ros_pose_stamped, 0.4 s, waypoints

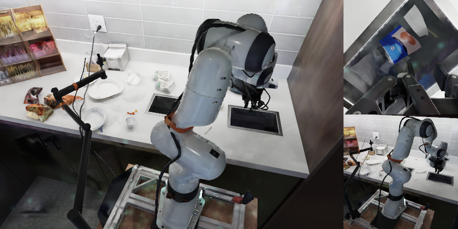R 544 -222 69, -1 2 -100, 66 75 1, 35. Camera -397 -75 877, 68 21 -71, 29 -96 0
pose: {position: {x: 0.5443, y: -0.2223, z: 0.0693}, orientation: {x: -0.355, y: -0.935, z: -0.006, w: 0.005}}
gripper: {position: 0.0348}

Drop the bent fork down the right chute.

pose: {position: {x: 0.5506, y: -0.0427, z: 0.0653}, orientation: {x: -0.343, y: -0.939, z: 0.000, w: 0.002}}
gripper: {position: 0.0342}
